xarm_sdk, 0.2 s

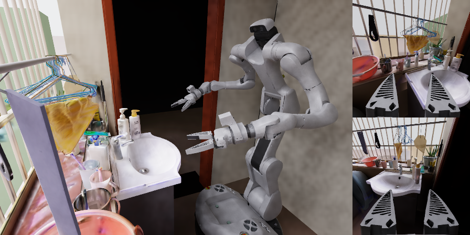R 387 -385 189, 89 26 -37, 28 -96 0, 119. L 575 268 238, 87 -41 -28, -43 -90 0, 119. Base. Camera 870 923 620, -32 -88 -34, -94 34 0
right.set_servo_cartesian([386.7, -384.6, 189.2, -179.7, -68.2, 16.1])
right.set_gripper_position(844)
left.set_servo_cartesian([574.6, 267.5, 237.9, 179.4, -73.8, -24.6])
left.set_gripper_position(845)
base.move(0.0, 0.0, 0.0)

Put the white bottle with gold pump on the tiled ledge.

right.set_servo_cartesian([386.8, -384.6, 189.1, -179.8, -68.1, 16.2])
left.set_servo_cartesian([574.4, 267.5, 237.7, 179.4, -73.8, -24.6])
left.set_gripper_position(844)
base.move(10.1, 0.0, 0.0)
